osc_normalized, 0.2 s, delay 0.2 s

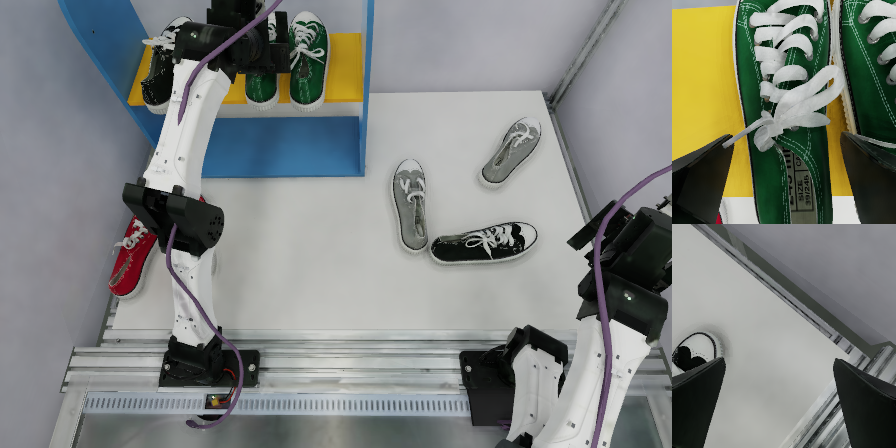R 168 -454 211, 56 -66 -51, -76 -65 0, 86. L 537 194 328, 82 0 -57, -1 -100 -1, 86. Camera -111 24 859, 47 3 -88, 0 -100 -3

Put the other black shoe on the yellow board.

[0.000, 0.000, 0.000, 0.000, 0.000, 0.000, -1.00, -0.358, -0.028, -0.002, 0.000, -0.030, 0.001, -1.00]
